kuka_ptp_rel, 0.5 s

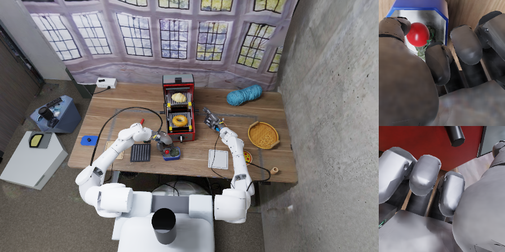R joints -36 -23 -14 -73 66 -30 0, 706 -141 126, 52 81 26, -39 -4 92, 54, tips -50 -134 238, -49 -201 239, -15 -137 142, 7 -135 145, 23 -142 130. L joints 34 49 36 -104 28 -24 -53, 415 93 58, -30 4 -95, 73 -63 -25, 25, tips -35 148 229, -37 187 232, -12 139 145, 10 140 147, 28 145 133. Camera -161 -49 1350, 52 0 -86, 4 -100 2

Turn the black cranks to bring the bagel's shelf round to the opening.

R: PTP_REL {A1 0.80, A2 0.60, A3 -0.18, A4 1.96, A5 -0.05, A6 0.21, A7 0.24}
R: GRIP(53.2)
L: PTP_REL {A1 -0.11, A2 -0.35, A3 0.27, A4 0.68, A5 0.10, A6 -0.12, A7 0.06}
L: GRIP(35.0)
L: SET_thumb({thumb_x -1.6, thumb_y -3.4, thumb_z 1.2})
